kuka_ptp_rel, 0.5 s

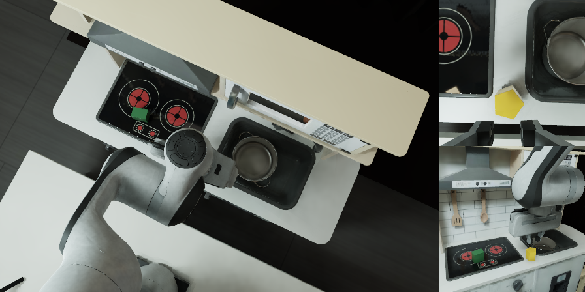R joints -8 -22 14 -165 9 143 40, 343 26 90, 0 0 -100, 6 -100 0, 23. Camera 273 -68 1055, 14 6 -99, 43 -90 0

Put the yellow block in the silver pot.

PTP_REL {A1 -1.16, A2 9.56, A3 0.52, A4 1.66, A5 -2.34, A6 6.99, A7 0.79}
GRIP(56.1)
